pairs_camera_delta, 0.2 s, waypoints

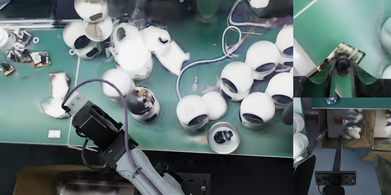R 745 -97 665, 19 -26 95, 98 2 -19, 87. L -127 76 1044, -39 -27 88, 66 -75 6, 19. Camera 1060, -18 -24 -95

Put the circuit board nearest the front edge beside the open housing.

R: position x=+0 y=+0 z=+0 | L: position x=+16 y=+3 z=+1 rotation rx=+0.1 ry=+1.0 rz=+0.9 grip=-19
